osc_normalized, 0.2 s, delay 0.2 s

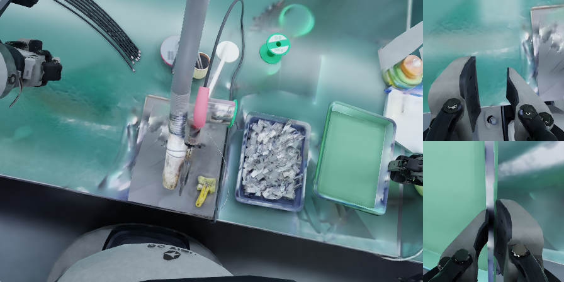R 390 -435 136, 22 37 -90, -8 -92 -39, 4. L 373 249 305, 53 -10 -84, -5 -100 8, 21. Camera 143 33 859, 28 -10 -95, 19 -97 15

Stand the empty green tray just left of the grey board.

[-0.026, 0.075, 0.079, -0.006, -0.002, 0.008, 1.00, -0.009, -0.023, 0.018, -0.022, 0.028, -0.002, 0.69]
